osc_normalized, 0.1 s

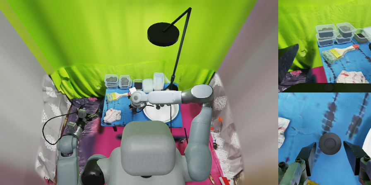R 480 56 91, 28 12 -95, 38 -92 0, 45. L 423 327 248, 93 -26 -26, -27 -96 -1, 101. Camera -104 22 1216, 54 -1 -84, -3 -100 -1

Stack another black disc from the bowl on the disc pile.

[-0.001, 0.002, 0.000, 0.000, 0.000, 0.000, 0.05, 0.000, 0.000, 0.000, 0.000, 0.000, 0.000, -1.00]
